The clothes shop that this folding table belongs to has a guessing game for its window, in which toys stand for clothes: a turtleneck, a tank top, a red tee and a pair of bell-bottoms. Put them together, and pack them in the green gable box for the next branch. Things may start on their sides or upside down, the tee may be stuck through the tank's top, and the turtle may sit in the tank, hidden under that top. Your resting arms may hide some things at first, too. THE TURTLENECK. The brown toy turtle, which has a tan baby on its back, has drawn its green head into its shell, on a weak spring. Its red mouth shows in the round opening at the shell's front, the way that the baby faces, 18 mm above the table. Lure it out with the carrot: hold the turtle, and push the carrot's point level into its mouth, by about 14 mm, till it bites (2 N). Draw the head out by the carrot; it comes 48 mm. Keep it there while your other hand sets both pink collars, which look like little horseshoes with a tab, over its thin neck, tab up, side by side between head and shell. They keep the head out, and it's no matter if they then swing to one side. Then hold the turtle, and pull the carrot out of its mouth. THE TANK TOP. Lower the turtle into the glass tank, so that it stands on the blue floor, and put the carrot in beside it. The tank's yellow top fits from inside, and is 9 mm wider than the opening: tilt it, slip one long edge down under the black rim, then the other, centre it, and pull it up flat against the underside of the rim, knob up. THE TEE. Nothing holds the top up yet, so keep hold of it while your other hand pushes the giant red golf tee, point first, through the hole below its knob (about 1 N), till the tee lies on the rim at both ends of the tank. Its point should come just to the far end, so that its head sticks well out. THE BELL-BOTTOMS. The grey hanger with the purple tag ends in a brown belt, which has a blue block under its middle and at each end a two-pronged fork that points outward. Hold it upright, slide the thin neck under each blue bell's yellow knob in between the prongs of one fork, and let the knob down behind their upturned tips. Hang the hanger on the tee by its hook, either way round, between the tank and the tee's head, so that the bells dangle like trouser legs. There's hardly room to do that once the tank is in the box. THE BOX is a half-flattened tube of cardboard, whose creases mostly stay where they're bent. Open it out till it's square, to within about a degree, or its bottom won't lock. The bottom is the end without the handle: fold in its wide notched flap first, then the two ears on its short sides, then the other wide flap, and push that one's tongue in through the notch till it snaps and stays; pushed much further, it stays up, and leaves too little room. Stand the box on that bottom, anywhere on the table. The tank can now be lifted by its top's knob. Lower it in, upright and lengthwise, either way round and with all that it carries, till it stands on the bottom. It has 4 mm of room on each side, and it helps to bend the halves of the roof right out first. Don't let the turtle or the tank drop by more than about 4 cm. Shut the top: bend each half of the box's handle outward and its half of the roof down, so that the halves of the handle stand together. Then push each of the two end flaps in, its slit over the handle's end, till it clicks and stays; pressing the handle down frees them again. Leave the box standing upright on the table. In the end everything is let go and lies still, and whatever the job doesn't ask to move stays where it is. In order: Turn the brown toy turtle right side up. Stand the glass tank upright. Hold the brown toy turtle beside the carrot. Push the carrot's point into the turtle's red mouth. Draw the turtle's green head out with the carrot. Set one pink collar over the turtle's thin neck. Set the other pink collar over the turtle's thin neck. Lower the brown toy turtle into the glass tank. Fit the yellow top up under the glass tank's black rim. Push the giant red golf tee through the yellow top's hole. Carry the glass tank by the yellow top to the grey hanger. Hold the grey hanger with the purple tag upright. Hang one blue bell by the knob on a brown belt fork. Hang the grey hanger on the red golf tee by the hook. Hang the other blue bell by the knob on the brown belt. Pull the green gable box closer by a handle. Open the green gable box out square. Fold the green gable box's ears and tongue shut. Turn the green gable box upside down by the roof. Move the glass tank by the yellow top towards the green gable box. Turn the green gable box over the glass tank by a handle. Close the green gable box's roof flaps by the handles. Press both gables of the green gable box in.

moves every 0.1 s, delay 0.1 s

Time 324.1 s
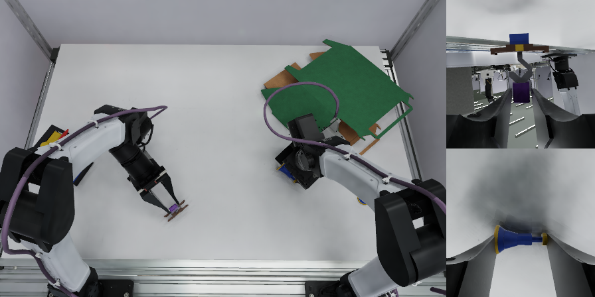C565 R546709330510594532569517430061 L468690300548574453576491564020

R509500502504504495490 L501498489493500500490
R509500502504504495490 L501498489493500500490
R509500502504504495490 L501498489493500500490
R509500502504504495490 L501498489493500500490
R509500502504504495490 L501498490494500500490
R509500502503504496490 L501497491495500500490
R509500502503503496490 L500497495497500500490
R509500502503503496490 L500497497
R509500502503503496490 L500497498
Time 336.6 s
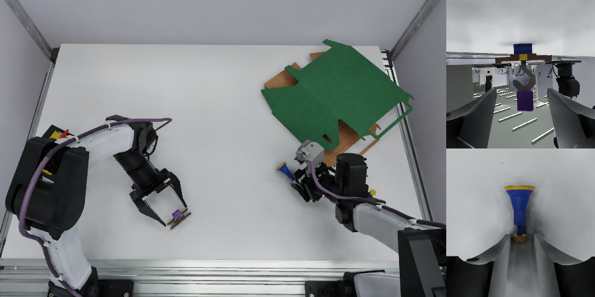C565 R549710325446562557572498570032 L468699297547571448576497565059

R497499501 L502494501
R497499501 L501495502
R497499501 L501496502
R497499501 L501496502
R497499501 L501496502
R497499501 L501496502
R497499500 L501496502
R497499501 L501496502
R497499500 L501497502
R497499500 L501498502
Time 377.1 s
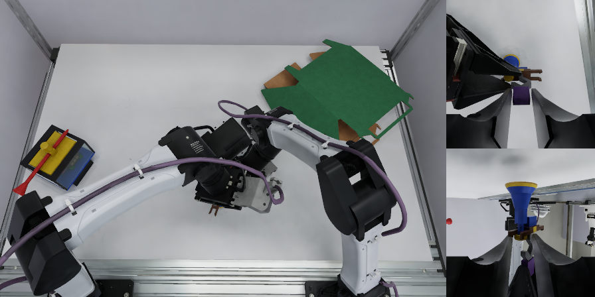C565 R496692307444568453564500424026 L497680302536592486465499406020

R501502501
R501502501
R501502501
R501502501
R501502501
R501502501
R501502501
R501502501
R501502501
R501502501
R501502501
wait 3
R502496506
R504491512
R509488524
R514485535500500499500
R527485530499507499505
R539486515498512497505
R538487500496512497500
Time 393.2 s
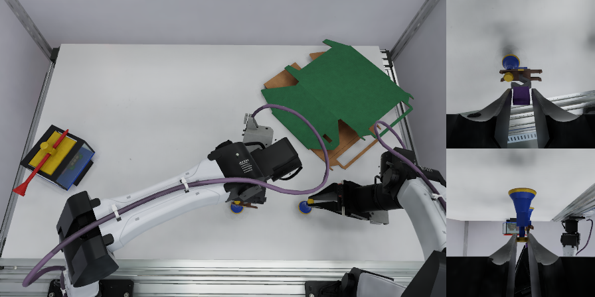C565 R551688302443582505493501400014 L513680305510593536598497481020

R473498493499488497490 L498503503503499502490
R469497495500487497490 L499502503503499502490
R471498500500489497490 L498503503503499502490
R474497503501490497490 L498502503503499502490
R475499507501493497490 L498503503502499502490
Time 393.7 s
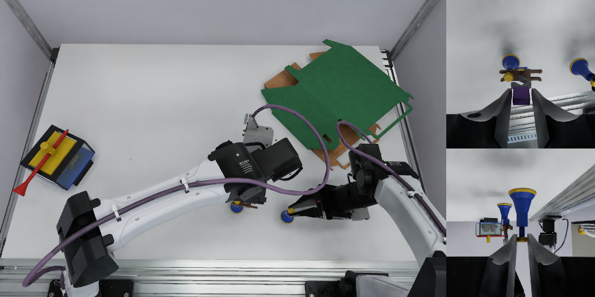C565 R537690296444582489515497401014 L513680305510593536598497481020

R480498513503498497490 L498503503502499502490
R482499515504500497490 L498502503502499502490
R484498514504501498490 L498503503502499502490
R487499515504502498490 L498503503502499502490
R489499514503502498490 L498502503502499502490
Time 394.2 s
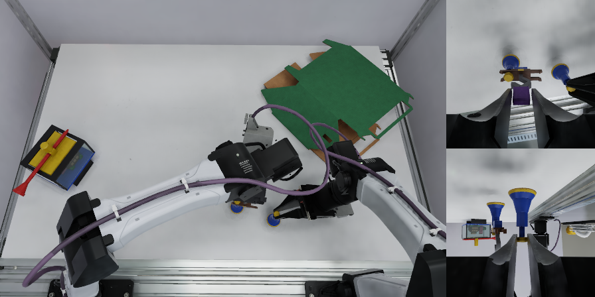C565 R531691296445582487518497402014 L513680305510593536598497481020

R490500513503502498490 L498502503502499502490
R490500512503502498490 L498502503502499502490
R490499512503502498490 L498502503502498502490
R490499511503502498490 L498502503502499502490
R493499510502502498490 L499503503502499502490
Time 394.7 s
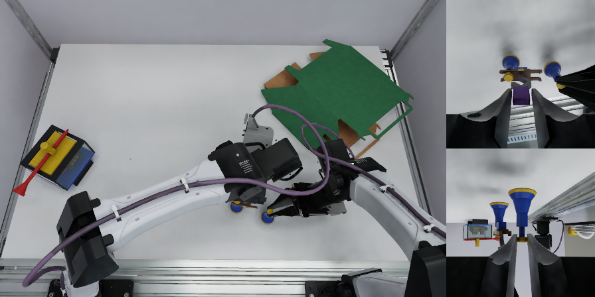C565 R528692298445582488518497402014 L513680305510593536598497481020

R496498509503502498490 L499503502
R498498508503501498490 L499503502
R499498508503501498490 L499503502
R499498507502501498490 L499503502
R499498506502501498490 L499503502
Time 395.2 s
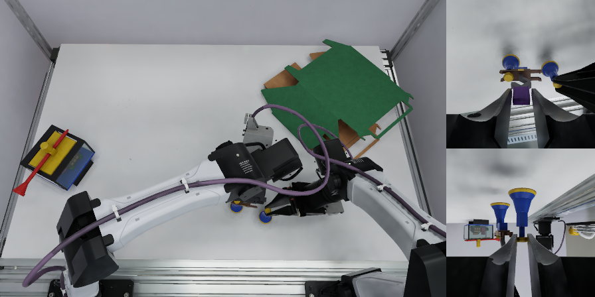C565 R527692298444582488518497402014 L513680306509593537598498481020

R499498506502501498490 L499503502
R499497506502501498490 L499502501
R499497506502501498490 L500502501
R499497506502501498490 L500502500
R499497506502501498490
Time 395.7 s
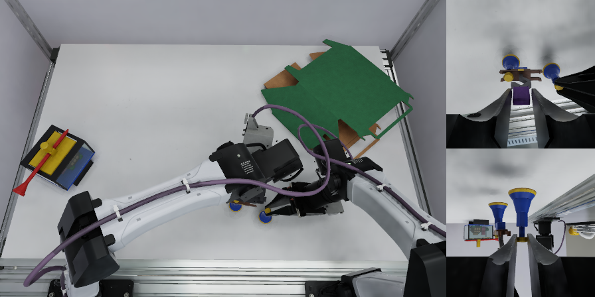C565 R527692298444582488518497402014 L512680306508592538598499481020

R499497507502501498490
R499497506502501498490
R499497506503500498490
R499496506
R498496506
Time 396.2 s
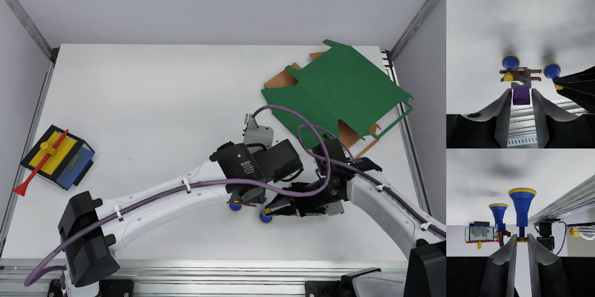C565 R527693298446583488517497402014 L512680306508592538598499482020

R498495507
R498495507
R499495507
R499495507
R499495507
R498495507
R499495507
R499496506
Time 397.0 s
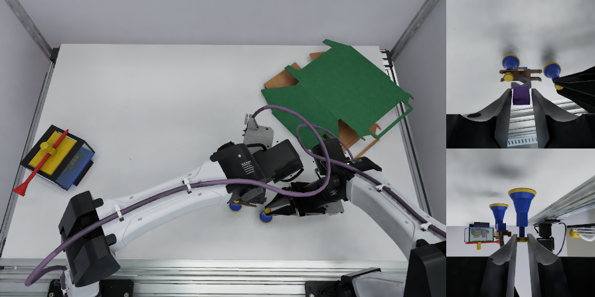C565 R527692299446584489517498401014 L512680306508592538598499482020

R499497504
R499497503
R499497503
R499497503
R499497503
R499497503
R499497503
R499497503
R499498502
hold
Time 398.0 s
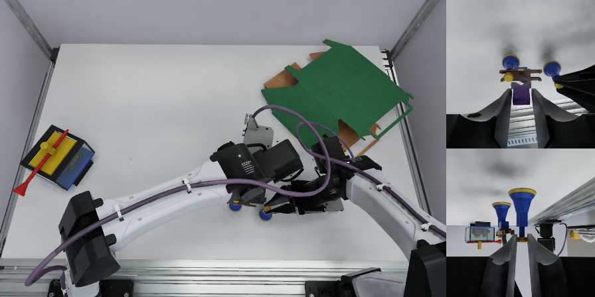C565 R527692299447584489517498401014 L512680306508592538598499482020

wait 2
R498499503
R496499505
R494500506
R494502507
R494504506
R494504506
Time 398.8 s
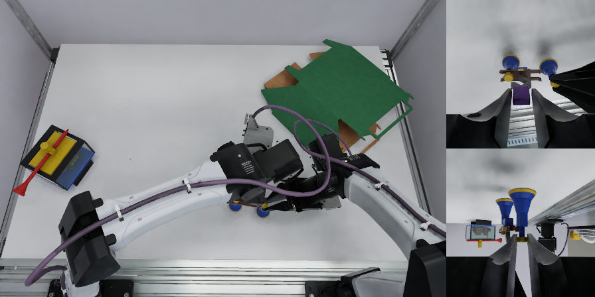C565 R525691301446584490517500402014 L512680306508592538598499482020

R496503504
R498502503
R500503502
R500503501
R500503501
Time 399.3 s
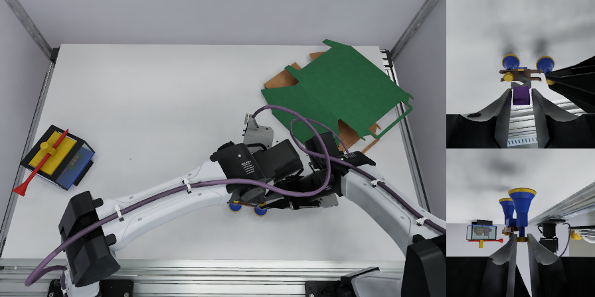C565 R524691302446584491517500401014 L512680306508592538598499482020

R500503501
R500503501
R500503501
R500503500
hold
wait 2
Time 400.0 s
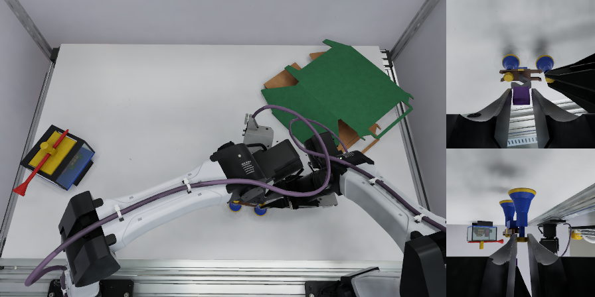C565 R524692303446584490517499401014 L512680306508592538598499482020

hold
R500500499
R499500499
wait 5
R499500500
R498500500
hold
hold
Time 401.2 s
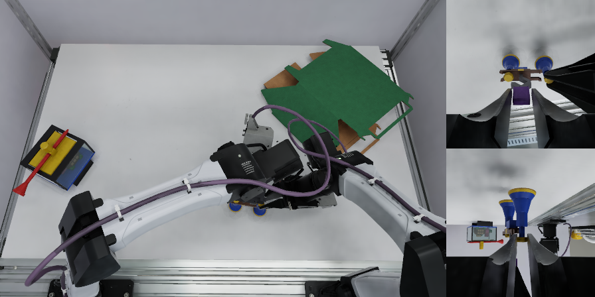C565 R523692302447584490517499402014 L512680306508592538598499482020

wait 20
R498500501
R495500501
R495500501
R497500501
hold
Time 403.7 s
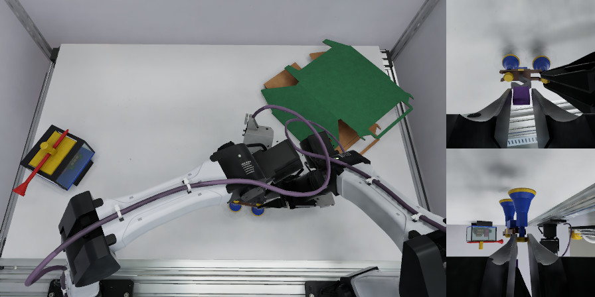C565 R522692303447584490518499402014 L512680306508592538598499482020

hold
hold
R496500501
R493500502
R493500501
R492500502
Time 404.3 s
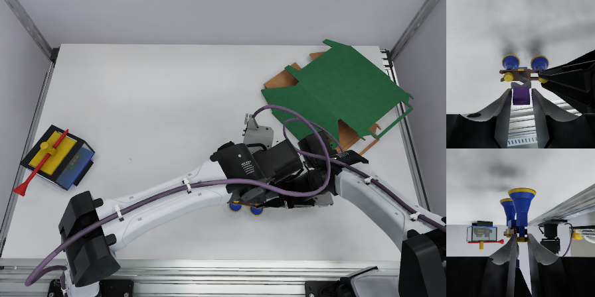C565 R521692303447584490518499402014 L512680306508592538598499482020

R492500502
R492500502
R492502502
R493503502
R495503501
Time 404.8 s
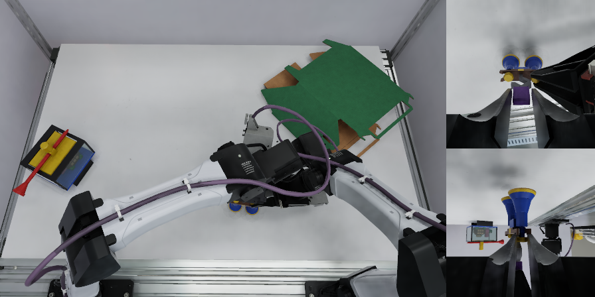C565 R518692303447584490517499402014 L512680306508592538598499482020

R497502501
R498501500
hold
hold
R499501500500500500514
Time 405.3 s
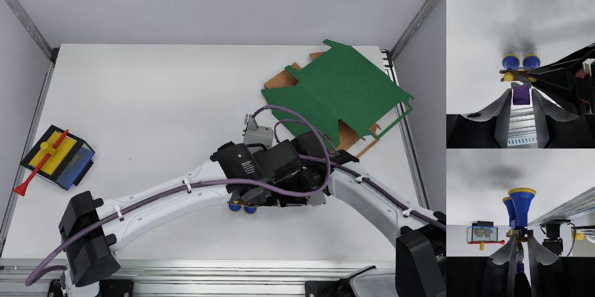C565 R517692304447584490517499401014 L512680306507592538598500482020

R499501500500500500513
R499501500500500500512
hold
hold
hold
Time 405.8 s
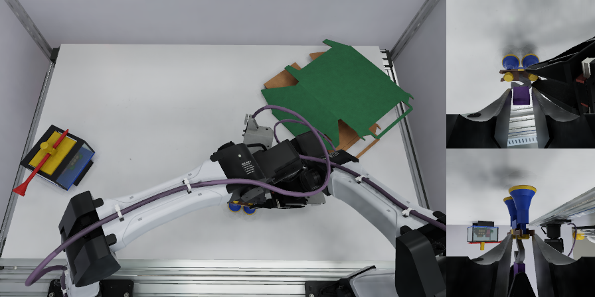C565 R517693304447584490517499401026 L512680306507592538598500482020

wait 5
R506496497 L490499501
R512492496 L479499501500501500490
R520489494 L464499502500502500490
R527487493 L452495501500503500490
R529485492 L451489505501503498490
R530485497503498498500 L452488506502504497490
R530486503504497494500 L454492504502505498490
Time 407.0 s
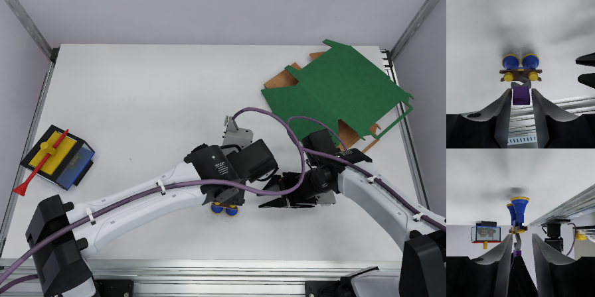C565 R525690304447584491515499401026 L498680306507593537598500480020

R531485509506496492500 L452497502501505499490
R532485517508496488500 L451499502500505500490
R532488519508496486500 L450499502500505500490
R531491520508497484500 L451499502500506500490
R532494521507497483500 L451499501500507500490
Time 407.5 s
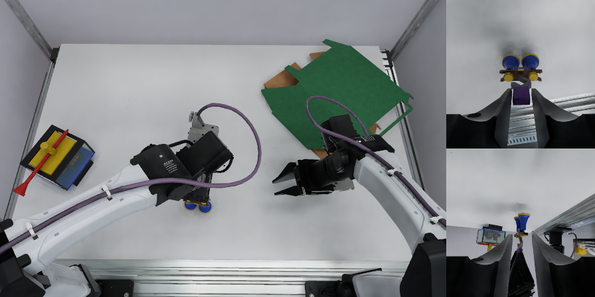C565 R534684313457590501516509402026 L479679307509592537597500478020

R533495521506498482500 L451500500500507500490
R533494522507498482500 L451501500500507500490
R535495523507498482500 L451502499500507500490
R537495522507498481500 L452502499500507500490
R538496523506498481500 L453503498499508500490
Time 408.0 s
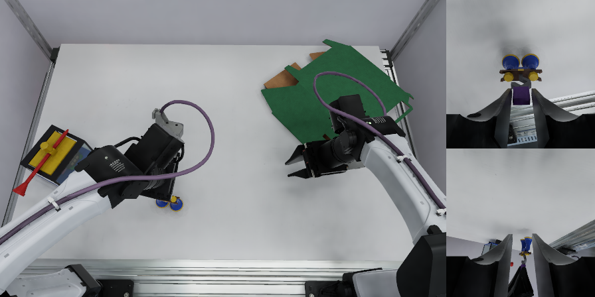C565 R542681324474596511520517403026 L461677308510592538597499475020

R541497522506497481500 L453503498499508500490
R543498521506496480500 L453504497499509501490
R545499520505495480500 L453505495498509501490
R547500518505494479500 L453506493498510501490
R549500518504493479500 L453507492497510501490
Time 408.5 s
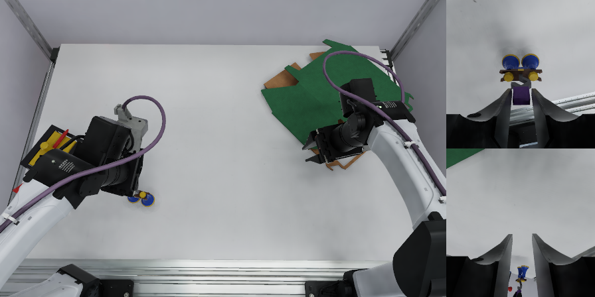C565 R554681333492598519526521406026 L442676310511591540596500473020

R551500517504493479500 L453508491496510501490
R553500519505493479500 L455508490496511501490
R553500519505492479500 L456508490496511500490
R553500520506492479500 L458507489496512499490
R553499523506492478500 L459507490497512499490
